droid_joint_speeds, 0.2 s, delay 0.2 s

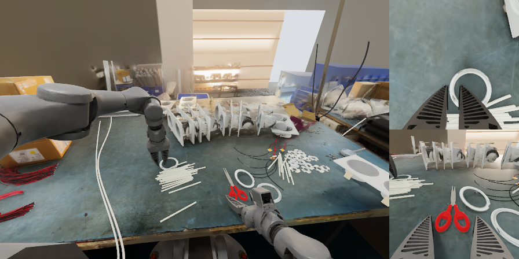R joints -128 -6 -4 -138 0 -35 4, 188 -166 15, 85 15 -50, 18 -98 0, 95. L joints 1 22 105 -42 -156 47 55, 392 195 21, 14 3 -99, 28 -96 1, 25. Base. Camera -236 23 587, 86 -1 -50, -1 -100 0

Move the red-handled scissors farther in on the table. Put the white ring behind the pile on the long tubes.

[0.01, 0.00, -0.02, 0.04, -0.01, 0.07, -0.01, 0.55, -0.05, -0.04, 0.11, 0.06, -0.06, 0.00, -0.07, 1.00, 0.000, 0.000, 0.00]
